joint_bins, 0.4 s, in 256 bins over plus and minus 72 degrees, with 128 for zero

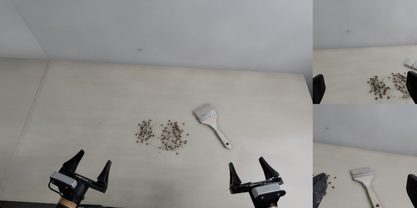R joints 13 1 -1 -5 14 2, 181 -269 218, 97 19 -13, 20 -98 4, 100. L joints -19 5 0 1 8 -8, 179 237 224, 93 -34 -11, -33 -94 12, 100. Camera 35 43 910, 46 -1 -89, 3 -100 2

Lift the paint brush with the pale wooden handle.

128 146 118 125 132 128 255 124 145 116 129 133 128 255
